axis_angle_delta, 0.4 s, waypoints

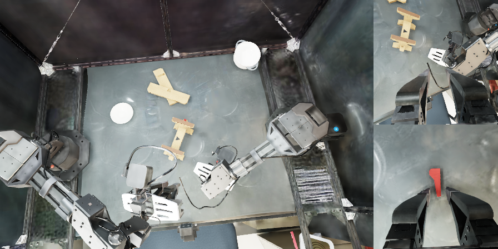R -123 -135 13, 36 -24 -90, -55 -83 0, 24. L -183 27 304, 49 -46 -74, -24 -89 39, 25. Camera -222 -22 923, 31 -2 -95, -10 -99 -2

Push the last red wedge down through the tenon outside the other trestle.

right position: 0.1 0.0 -0.1; rotation: -0.52 -0.49 -0.70 0.2; gripper: 2.1
left position: 0.0 0.0 0.0; rotation: 0.78 0.21 0.59 0.1; gripper: 2.6
